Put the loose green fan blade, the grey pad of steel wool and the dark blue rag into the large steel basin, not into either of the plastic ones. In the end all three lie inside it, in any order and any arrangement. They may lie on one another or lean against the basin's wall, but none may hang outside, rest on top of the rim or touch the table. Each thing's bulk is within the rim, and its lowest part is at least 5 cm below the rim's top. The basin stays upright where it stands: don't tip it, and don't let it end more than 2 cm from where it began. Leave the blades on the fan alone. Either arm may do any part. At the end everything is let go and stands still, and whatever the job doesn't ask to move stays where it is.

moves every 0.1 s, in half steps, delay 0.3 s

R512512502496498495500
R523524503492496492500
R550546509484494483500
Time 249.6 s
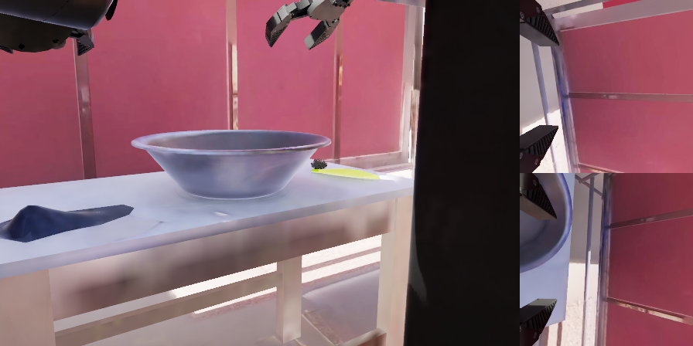C511 R512480504450558565579499561108e588473408 L398483467465527590593500537108e460479334

R570566511476492475500
R585574520475492472500e585444585
R598582525473492468500
R600590524470490465495
R587594515468488466495
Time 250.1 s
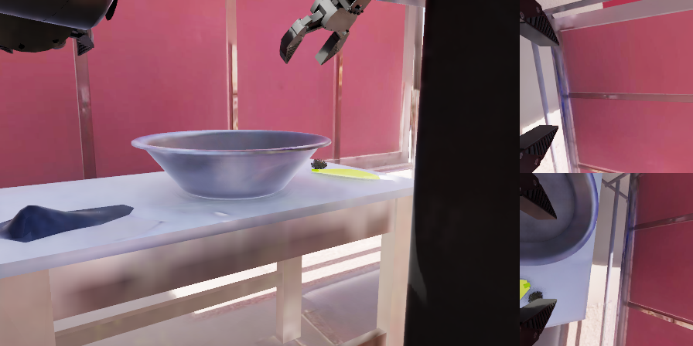C511 R522491504455573552574498567108e594469417 L398483467465527590593500537108e460479334

R576604515469488463495
R562610512469488463500
R542608506470488467500e474434585
R529600507474488470500e449448579
R521582508478490475500
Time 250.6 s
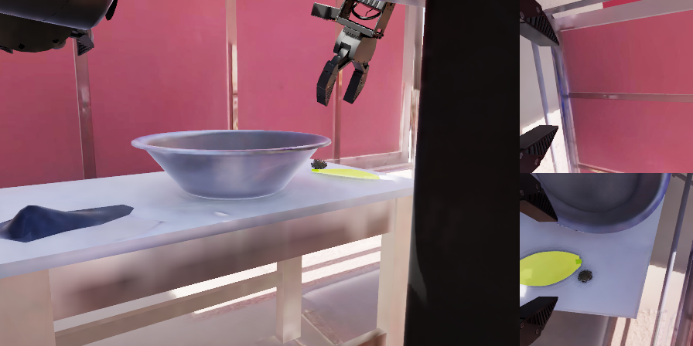C511 R544517507477594524566497575103e607452438 L398483467465527590593500537108e460479334

R505566507482494479500
R497544503490496487500
R496528502494496492500
R499512503e484488513
R496502502e495490509
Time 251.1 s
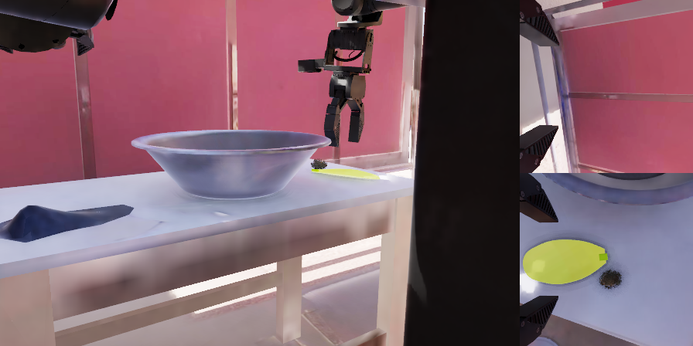C511 R549540508498600502560500580102e595443453 L398483467465527590593500537108e460479334

R502498506
hold
hold
hold
R508504499500494500500
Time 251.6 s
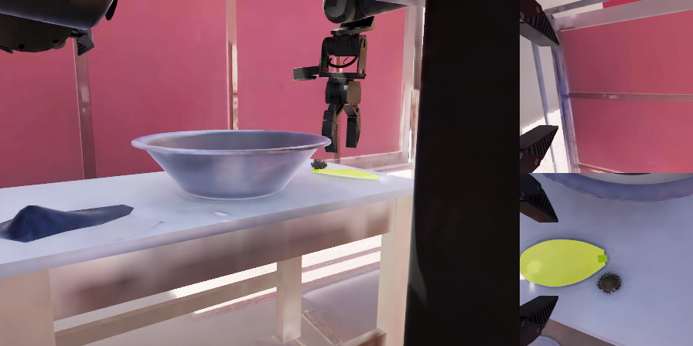C511 R549542508500600500559500581102e591441455 L398483467465527590593500537108e460479334

R516510497500490500500
R520528496500488500500
R521544493500486500500
R517552488497492499500
R510550493
R498536494
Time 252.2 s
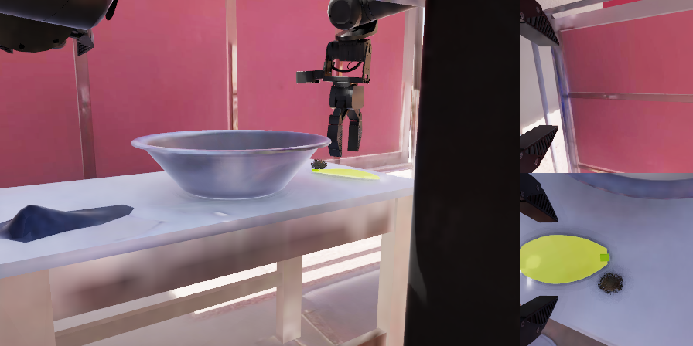C511 R551546508499600501553500585102e593441455 L398483467465527590593500537108e460479334

R498524494
R498512496500500500460
R498506496500500500460
R497502497500500500463
R494502496500500500477
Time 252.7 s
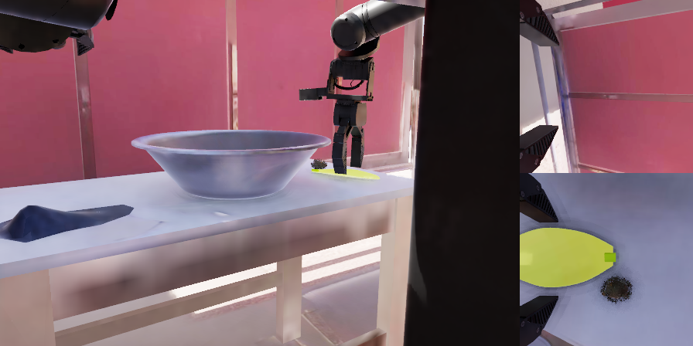C511 R553555508500600500551500586100e591443454 L398483467465527590593500537108e460479334

R498502494498500501477
R498502494498498501477
hold
hold
hold
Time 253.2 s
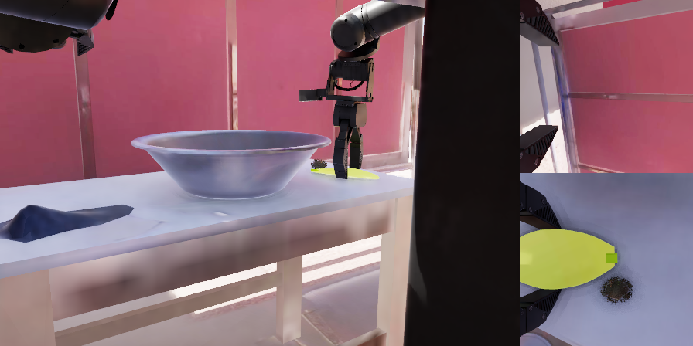C511 R553555508500600500551500586083e591443454 L398483467465527590593500537108e460479334

hold
R499484498
R499466498
R500428504
R499398507
R490378507
R484372503
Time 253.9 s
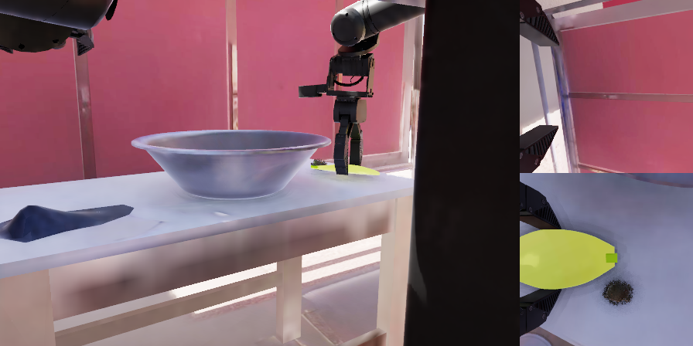C511 R553551506501600499550501586083e593442455 L398483467465527590593500537108e460479334

R448392486
R417414469
R392452453
R387474451
R378490440
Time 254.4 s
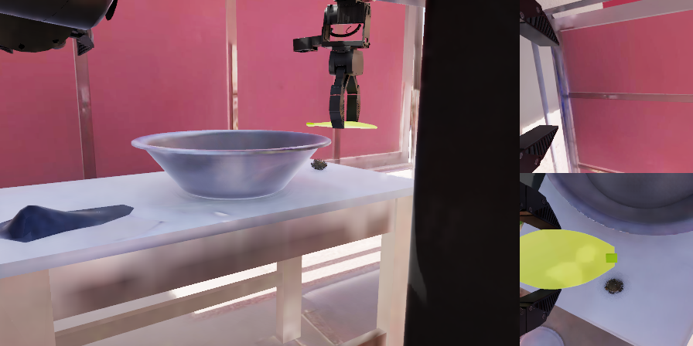C511 R547524502501600499551500586083e597434458 L398483467465527590593500537108e460479334

R382498440
R387502440e429504507
R387502440e428492510
R392512447
R393528444
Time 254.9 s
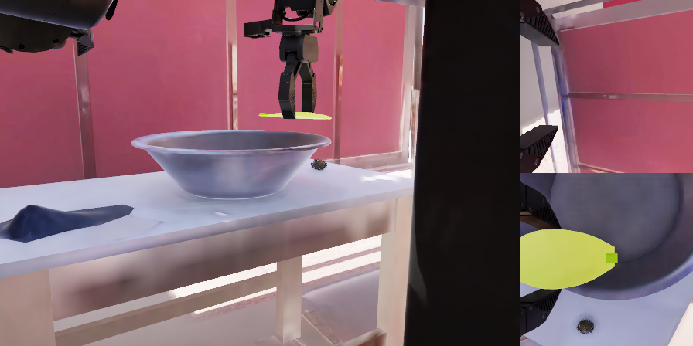C511 R518519488500600500551500586083e579435461 L398483467465527590593500537108e460479334

R405558447
R420584456
R451600467
R471604478e449518472
R492590491
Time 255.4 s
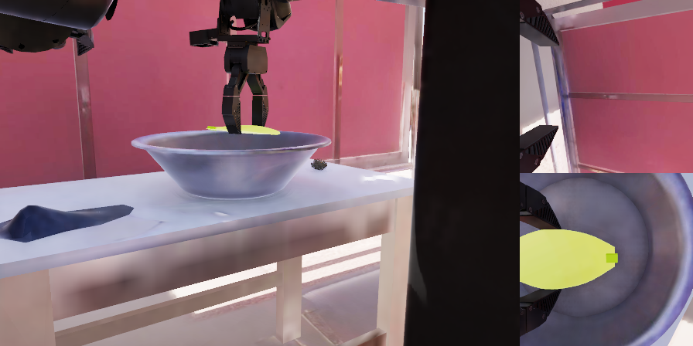C511 R491528475500600501550500586083e559438459 L398483467465527590593500537108e460479334

R501572497
R500550500
R502534499
R500514500500500500521
R502504499500500500521
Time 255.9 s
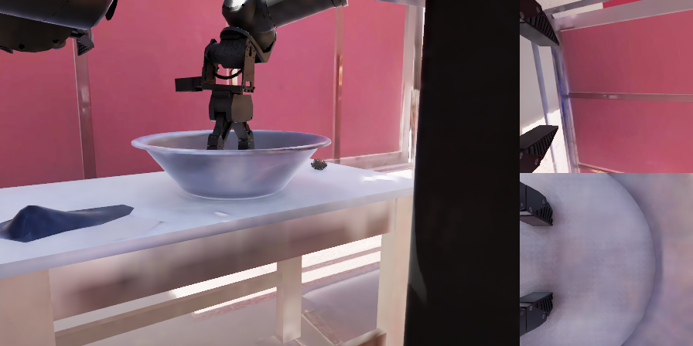C511 R485550471500600500550500586083e547443453 L398483467465527590593500537108e460479334

R500500500500500500518
R500500500500500500509
hold
hold
hold
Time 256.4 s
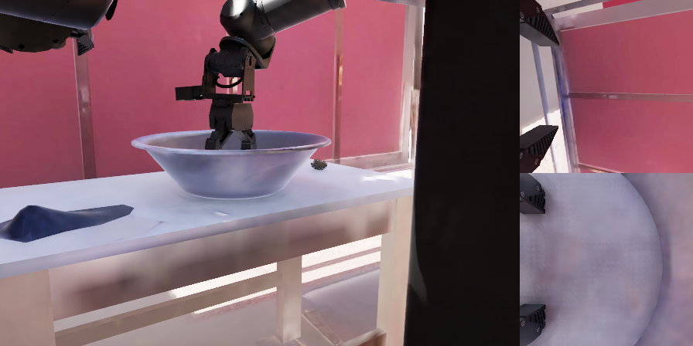C511 R486553471500600500550500586103e546443451 L398483467465527590593500537108e460479334

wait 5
R500480500
R500460500
R501422508503508501494
R506390513503514503494
R526386535503522507490
R547394554506530508492
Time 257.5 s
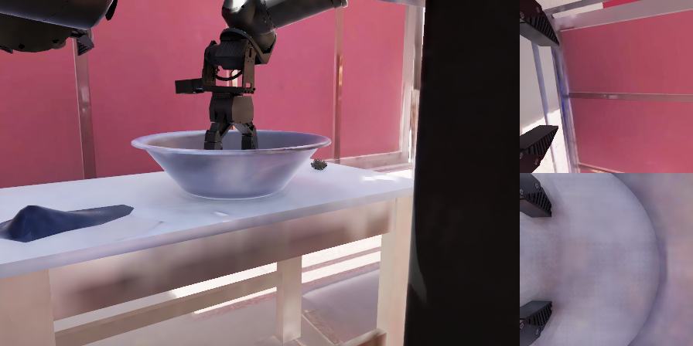C511 R486547471501600500551499586104e549443453 L398483467465527590593500537108e460479334

R574428579508532508490
R585456590507530506493
R598480599508530503491
R596492600506526504494
R598500599506526504492e556492498
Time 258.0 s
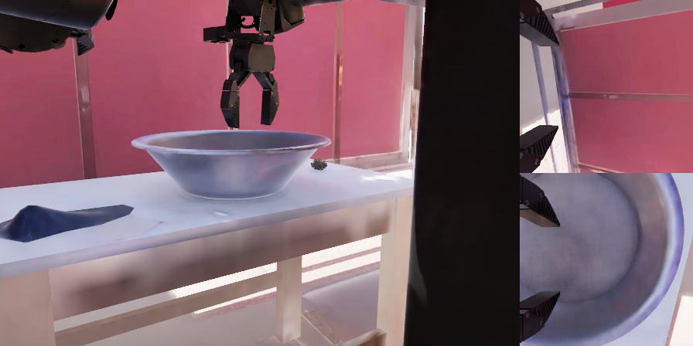C511 R497523484496600505570499572091e569440459 L398483467465527590593500537108e460479334

R598500601506528504494e549494496
R598506595504528505491
R599506599506528504494
R585538585506532504493
R570566572506534504495
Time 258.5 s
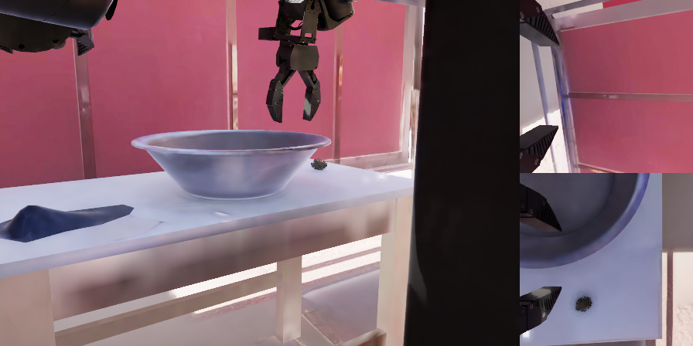C511 R521522509494599512585498553080e585437460 L398483467465527590593500537108e460479334

R543582534503526503500
R519580509503518501500
R503562497501510502500
R500542496500508500500
R499518498
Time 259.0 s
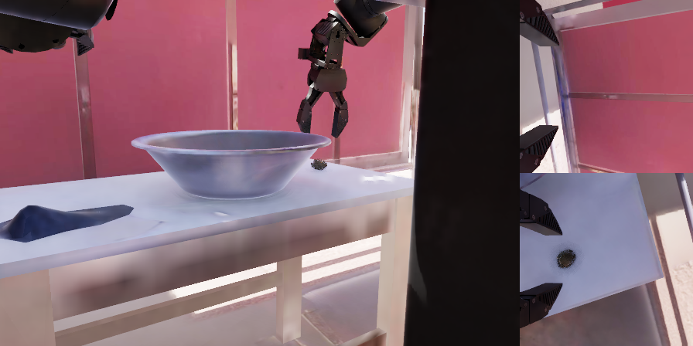C511 R539535527495598520596499529072e588437459 L398483467465527590593500537108e460479334

R498506496
hold
hold
R501514502
R500526504
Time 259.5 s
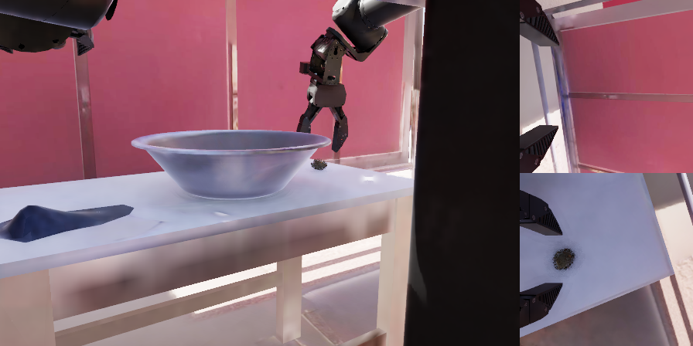C511 R539542527495598520597500524072e585440458 L398483467465527590593500537108e460479334

R494536507
R493542509
R494532507
R496520506
R496508506501500502460
R498502501501500502460
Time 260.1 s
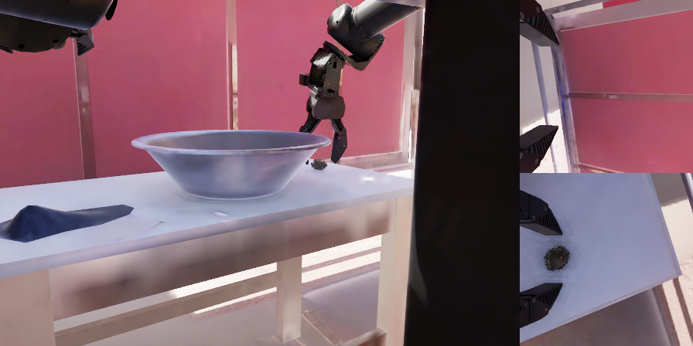C511 R539550528495598520597500524072e579442458 L398483467465527590593500537108e460479334

R500500500500500500460
R500500500500500500465
R500500500500498500476
R499502498500498500478
R499502498500500500478
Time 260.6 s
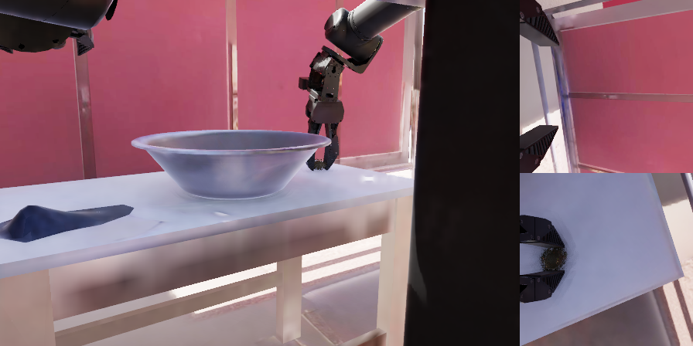C511 R538551529495598520597500524033e576442458 L398483467465527590593500537108e460479334

R501502497500500500478
hold
hold
hold
hold
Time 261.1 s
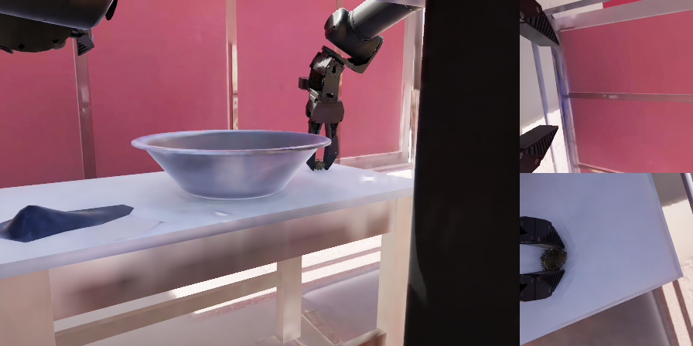C511 R538551529495598521597500525032e577442458 L398483467465527590593500537108e460479334

R502482499
R502462499
R500420504
R497388503
R483372496
R471370484
R437408451
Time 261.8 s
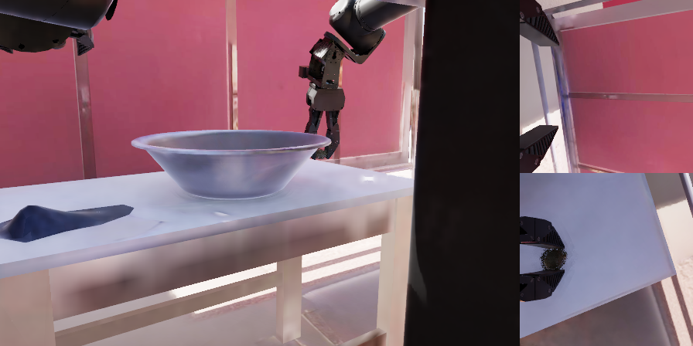C511 R538541528496598520597500524032e583440458 L398483467465527590593500537108e460479334

R415444430e496536480
R397480408e475552474
R391494405
R393504405
R393508405
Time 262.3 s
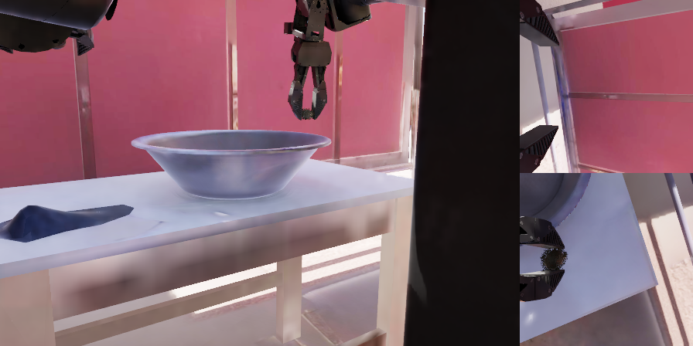C511 R526518517496598521597499524032e589441456 L398483467465527590593500537108e460479334

R401536408
R409558415
R435588435
R455606456
R486598478
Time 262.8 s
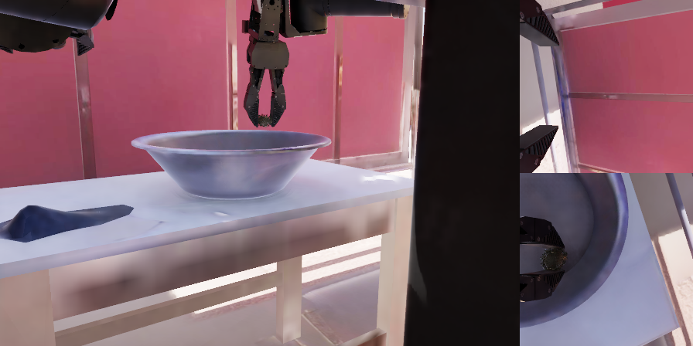C511 R500522494495598521597500524032e578452450 L398483467465527590593500537108e460479334

R495582489
R500554500
R500536500
R499514503500500500522
R499502503500500500522
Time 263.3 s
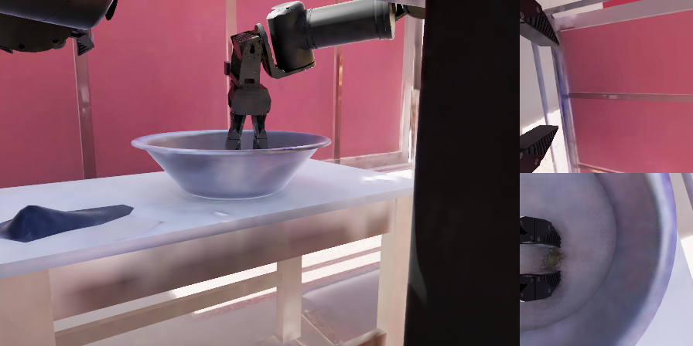C511 R492545486495598520597500525032e569458444 L398483467465527590593500537108e460479334

R495496504500500500519
R497496503500500500508
R496496502
R497496503
R499496503
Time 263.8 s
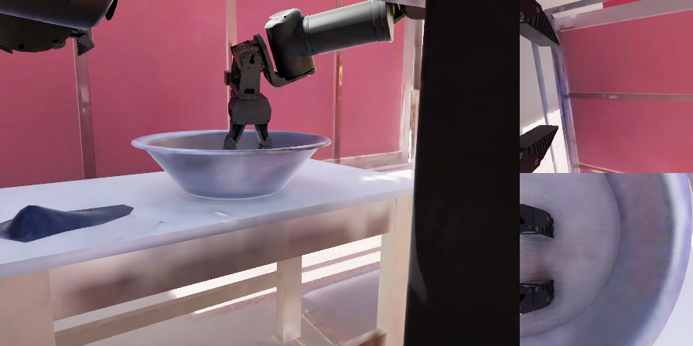C511 R493549486495598520597500525052e568459443 L398483467465527590593500537108e460479334

hold
hold
hold
hold
hold
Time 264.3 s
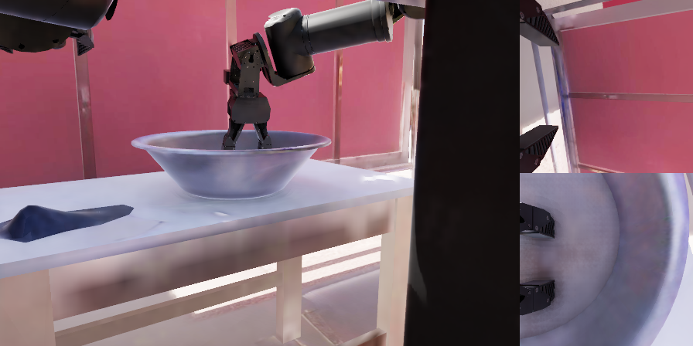C511 R492548486495598520597500525053e568458443 L398483467465527590593500537108e458479333

R500482500 L505508491494504501500
R500462500 L510514483488508503500
R503424503 L519528468478518505500e441484454
R508396503 L528542455468524507500e423476444
R528382505 L530550443461528510500
R550382504 L542552440460532509500
R586406502 L538556436461530510500
R606428498 L541560434461530510500
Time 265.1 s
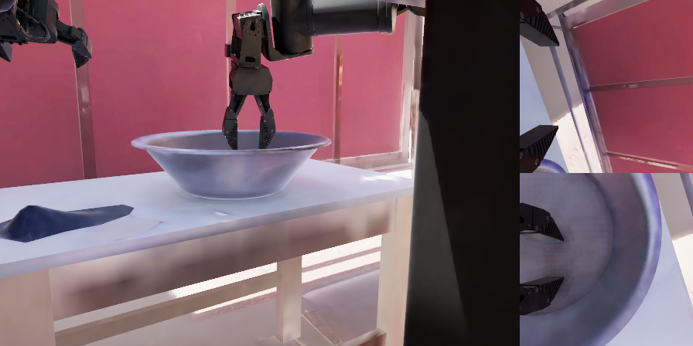C511 R494531486496598519597499525053e574456445 L402490459476544587597510522108e447475325

R628460494e634446503 L540564437460532509500
R633476495e639426499 L536562438460532509500
R637486495 L532562443458530509500
R628488493 L532562447458530509500
R608492492 L528560453461532510500
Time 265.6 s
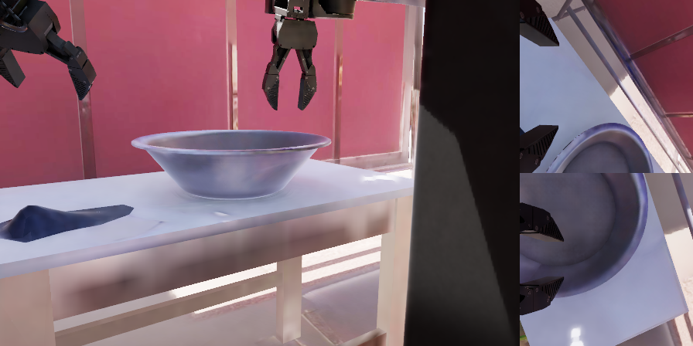C511 R518511485494598520597501525053e599447447 L412506442494572569597519488108e429464318

R589494494 L526560454461532510500
R560496493 L524562455458530509500
R542498497e530442498 L523562457458530509500
R518500497e513468501 L517558464461530510500
R509500500 L514554468463528510500
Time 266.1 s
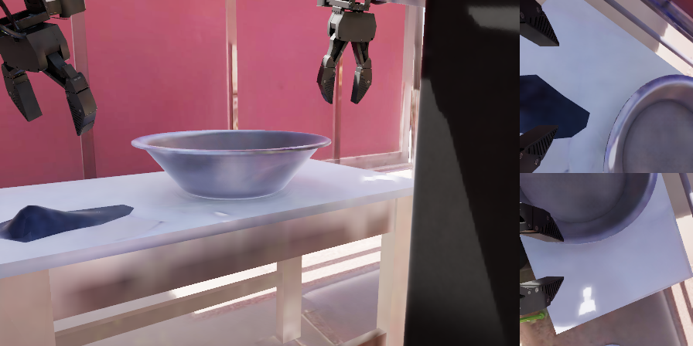C511 R545508484494598520597500525053e623428443 L420522429503592538588516455108e414452325

L509544476470522506500
L505536482476518506500
L502524488485514505500
L504516494488510503500
L498508496494504502500
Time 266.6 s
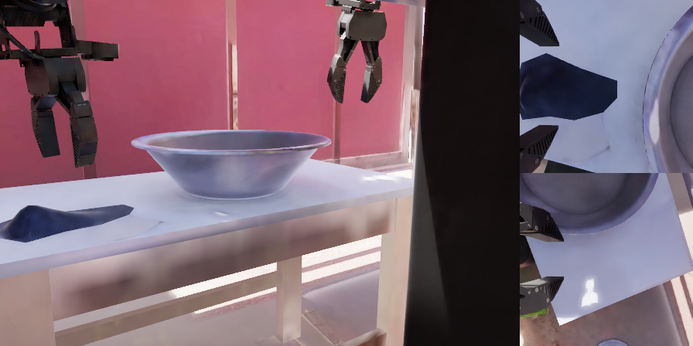C511 R549508484495598520597500525053e626422443 L425536420502600507573503432108e409447341

hold
hold
hold
hold
L502510499503500497500
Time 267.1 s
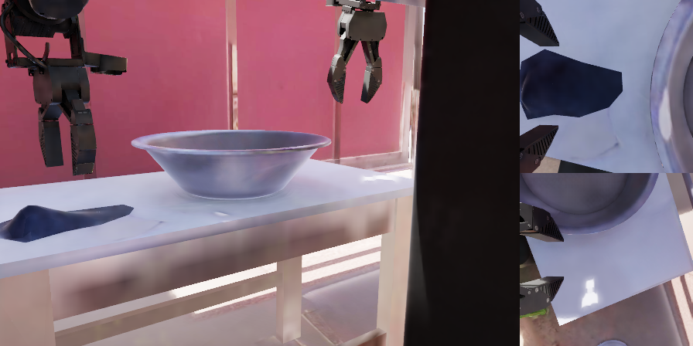C511 R549508484495598520597500525053e626422443 L425538419500600500570500428108e410447345

L503520501507500495500
L502540499510498489500
L504554498514498483500
L499562494508498488500
L501562497
L508550503
L505542502
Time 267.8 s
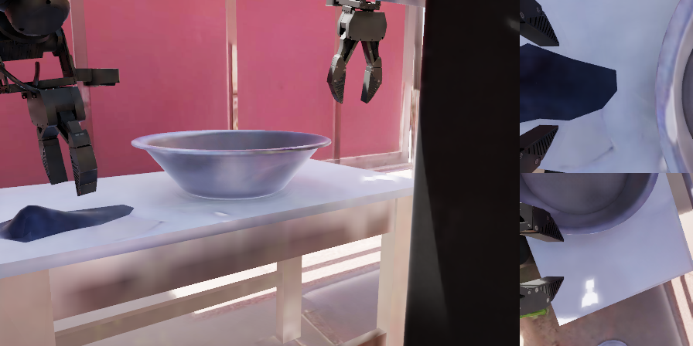C511 R549508484495598520597500525053e626422443 L426547419509599509569500428108e411450340

L501530502
L502520499
L501506497500500500490
L499500494501498502490
L499492492501498502474
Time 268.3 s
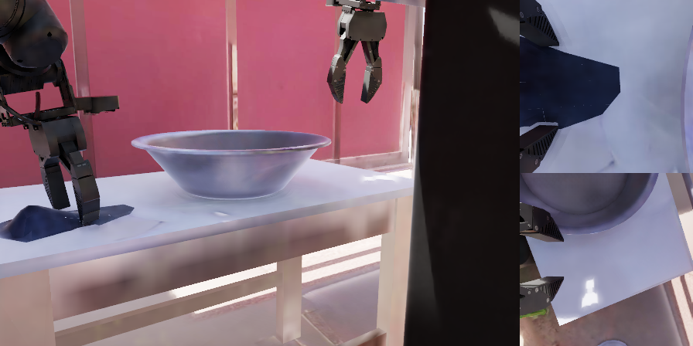C511 R549508484495598520597500525053e626422443 L427557420511599509569499428108e415454341

L499486494500500500475
L496486495498500501460
L495488493498500501466
L495494493499500503460
L493498490499498503466
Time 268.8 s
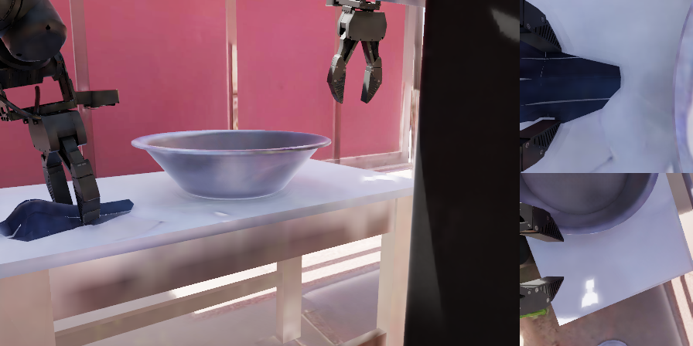C511 R549508484495598520597500525053e626422443 L427554420511599510569500428093e414453340

L493500488499498503460
L494502487497498503460
L496506486496498502460
L496510486496500502465
L495512485496500502477
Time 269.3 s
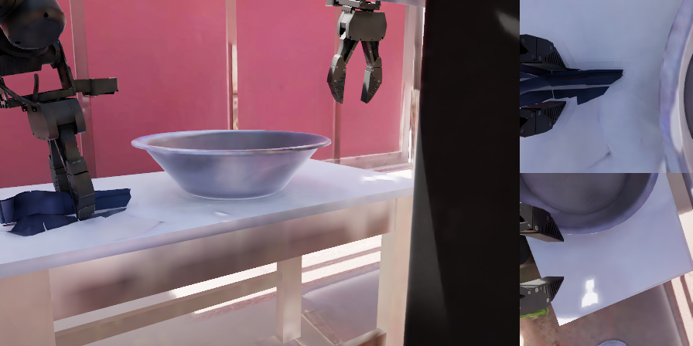C511 R549508484495598520597500525053e626422443 L427550421511599511569501428041e412452339

L495512485496498502478
L495512485496498502479
L495512485496498502479
L495512485
L495512485
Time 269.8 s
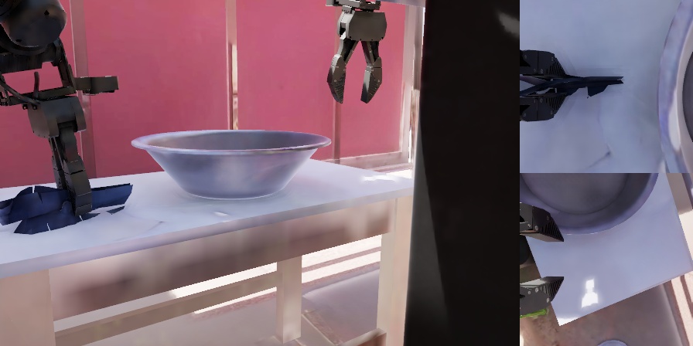C511 R549508484495598520597500525053e626422443 L427549421510599511569501428022e412452339

L495492485
L495474485
L499428494499496498490
L502388504502494499490
L498364512506488499490
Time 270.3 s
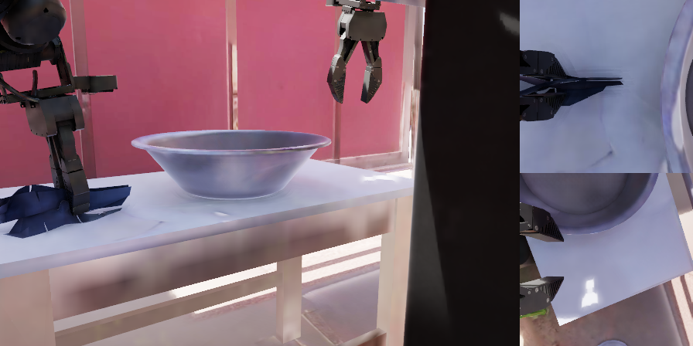C511 R549508484495598520597500525053e626422443 L426548419510599510570500428021e411450339

L504360509507482497490
L501358508506482499490
L500358511506482499490
L516366528510484493490
L516420526506486499490
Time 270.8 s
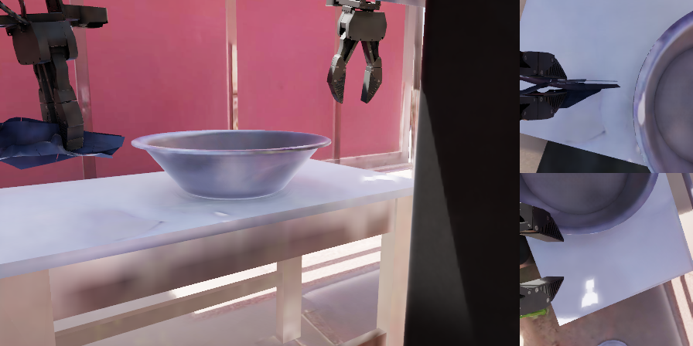C511 R549508484495598520597500525053e626422443 L426519418510599511578500437019e406442336

L524422531503482503490e455364563
L550428559502472506490e472376606
L584414594503464503490e491390641
L622414621505460502490e508402664
L649414647507456501490e527406682
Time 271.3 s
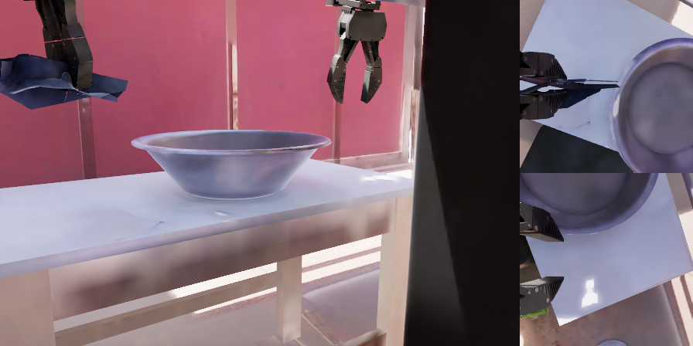C511 R549508484495598520597500525053e626422443 L430500422512598516584499445018e401432341

L661416665505452502490e547414693
L661424674503446503490e566426698
L653440676501444506490e585444692
L637462665497446508490e601462678
L620506642497452508490e608496643
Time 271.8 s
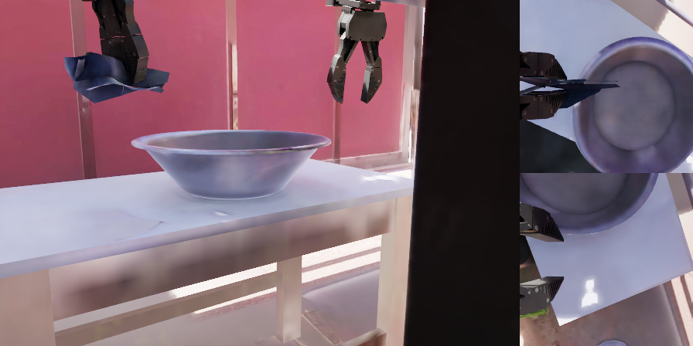C511 R549508484495598520597500525053e626422443 L451496439514596523589498455018e404424361

L596546606500466504490e597526593
L562590562499482498490
L550612546
L527632521
L516636506
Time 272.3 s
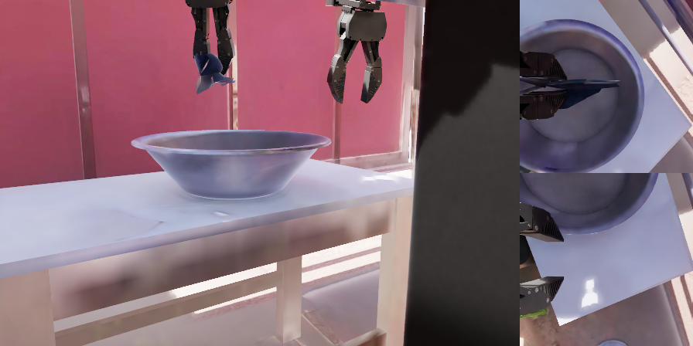C511 R549508484495598520597500525053e626422443 L481496472503596528599500488018e424423392

L500638496
L501630493
L501608493e544550496
L501588493e544542496
L505558496
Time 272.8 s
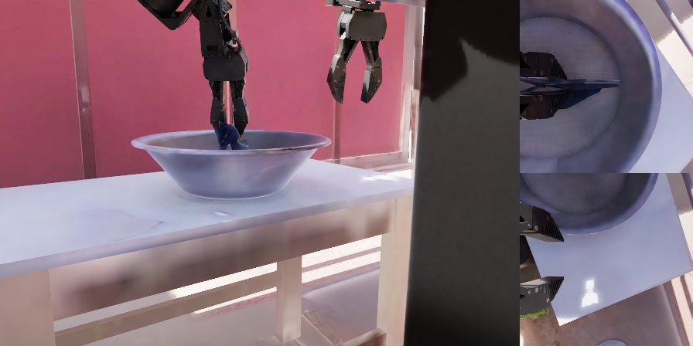C511 R549508484495598520597500525053e626422443 L486529478503596528599500489018e437435396

L502538499
L498520496498500501540
L499510494498500501540
L499508492498500501540
L499506494498500501534
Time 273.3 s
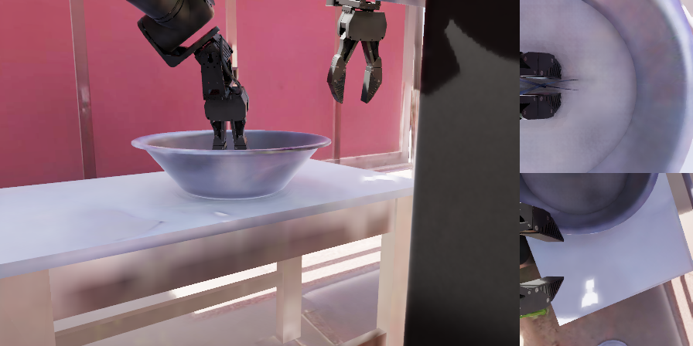C511 R549508484495598520597500525053e626422443 L486545478504596528599499490020e445443396

L498504496498500501521
L499502498498500501512
hold
hold
hold
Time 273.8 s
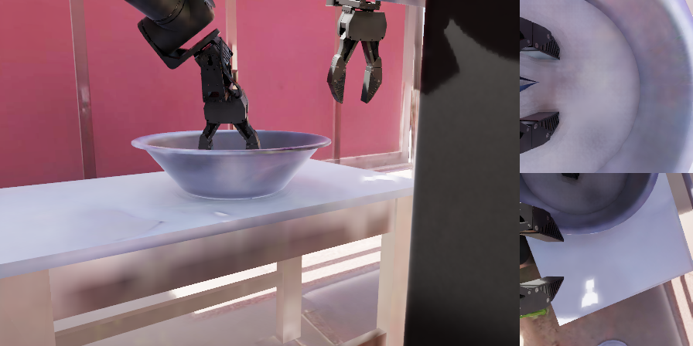C511 R549508484495598520597500525053e626422443 L486546477503596527599500490072e445443396

hold
hold
hold
hold
hold
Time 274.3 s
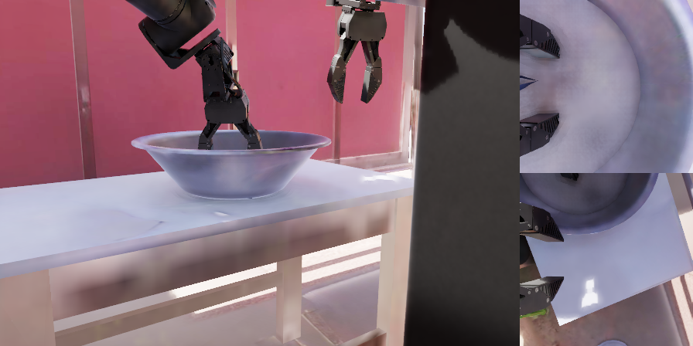C511 R549508484495598520597500525053e626422443 L486546477503596527599500490074e445443396

hold
L500480500
L500462500
L496418500
L491388495
L483374490
L475378478
L467406469e439490461
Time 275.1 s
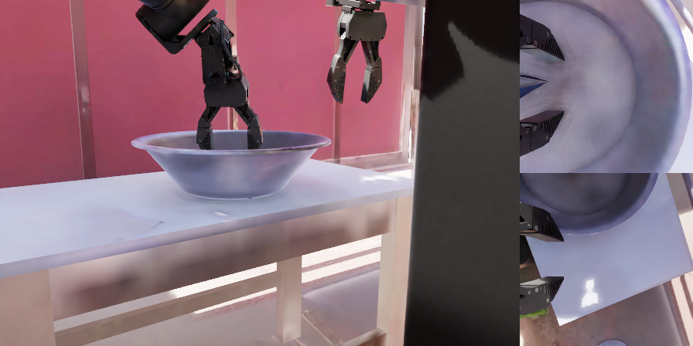C511 R549508484495598520597500525053e626422443 L485535475502597526600500490074e440440395

L463432466e448498460
L475464467
L480480480
L493490490
L495496498
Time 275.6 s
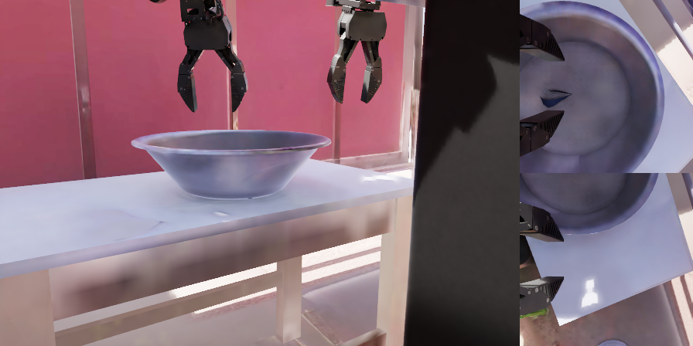C511 R549508484495598520597500525053e626422443 L477512468503596527599500490074e425435388

hold
hold
hold
hold
hold
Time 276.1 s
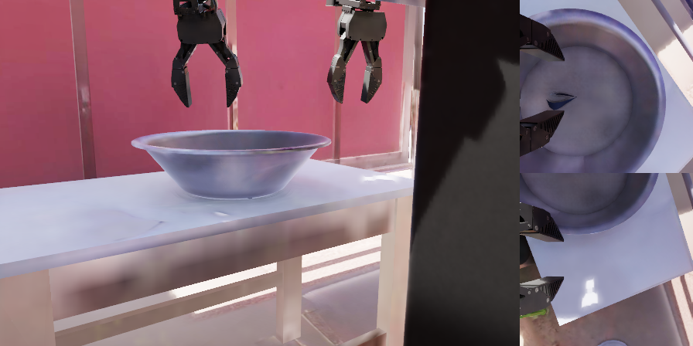C511 R549508484495598520597500525053e626422443 L476510466503596527599500490074e422434386

hold
hold
hold
hold
hold
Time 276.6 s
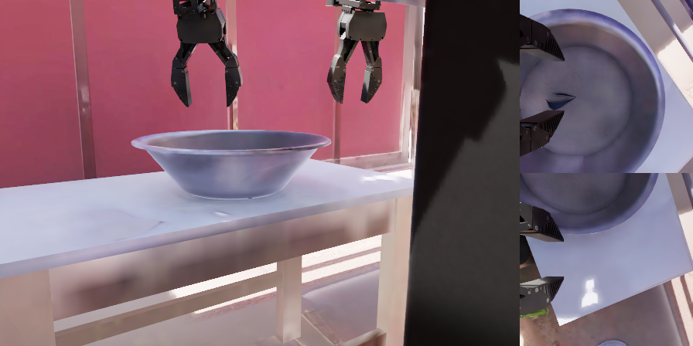C511 R549508484495598520597500525053e626422443 L476510466503596527599500490074e422434385

hold
hold
hold
